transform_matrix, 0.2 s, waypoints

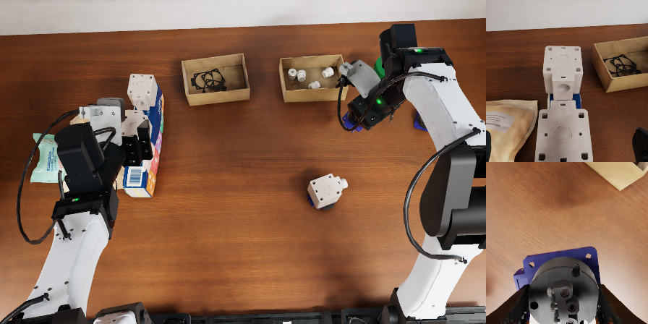R 431 -224 108, 16 15 -97, 60 -80 -3, 41. L 389 269 182, 87 -8 -49, -9 -100 1, 89. Camera 19 37 900, 36 0 -93, -3 -100 -1
right matrix: 0.783 0.601 0.162 0.431 0.581 -0.799 0.154 -0.224 0.222 -0.026 -0.975 0.108; gripper: 0.041
left matrix: 0.490 -0.086 0.867 0.389 -0.035 -0.996 -0.079 0.269 0.871 0.009 -0.492 0.182; gripper: 0.089

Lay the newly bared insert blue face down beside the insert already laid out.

right matrix: 0.693 0.704 0.158 0.441 0.679 -0.710 0.184 -0.251 0.242 -0.021 -0.970 0.116; gripper: 0.030
left matrix: 0.491 -0.087 0.867 0.389 -0.041 -0.996 -0.077 0.270 0.870 0.003 -0.493 0.181
